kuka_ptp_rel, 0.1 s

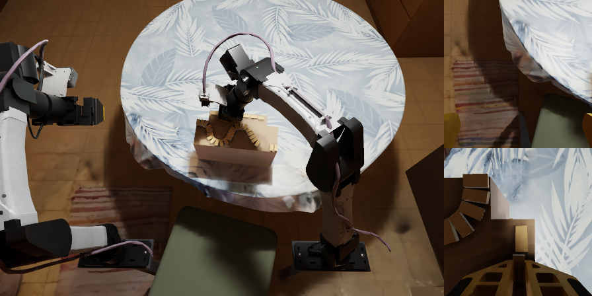R joints 34 118 113 -61 -14 -48, 379 0 174, 18 43 -88, 98 -11 15, 8. L joints 13 77 98 -83 8 11, 279 354 305, 48 -2 -88, 1 -100 3, 93. Camera -112 -23 841, 48 3 -87, 2 -100 -2

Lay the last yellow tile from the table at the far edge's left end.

R: GRIP(22.6)
L: GRIP(94.0)
